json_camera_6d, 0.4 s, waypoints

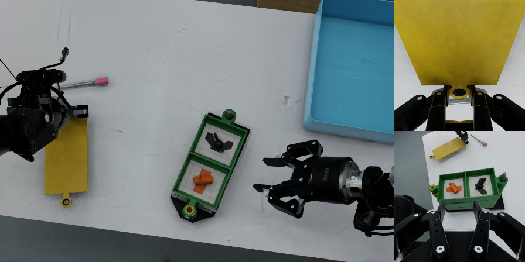R 124 81 807, -71 1 70, 39 -82 41, 52. L -305 -45 1041, -2 -8 100, -100 6 -1, 31. Camera 1019, 0 -25 -97
{"right": {"position": [0.124, 0.081, 0.807], "rotation": [-0.584, -0.569, -0.579, 0.392, -0.823, 0.412], "gripper": 0.052}, "left": {"position": [-0.305, -0.045, 1.041], "rotation": [0.058, 0.995, 0.084, -0.998, 0.059, -0.014], "gripper": 0.031}}

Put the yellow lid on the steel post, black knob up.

{"right": {"position": [0.123, 0.080, 0.806], "rotation": [-0.584, -0.569, -0.579, 0.392, -0.822, 0.413], "gripper": 0.052}, "left": {"position": [-0.305, -0.064, 0.990], "rotation": [0.058, 0.994, 0.093, -0.998, 0.059, -0.017], "gripper": 0.000}}
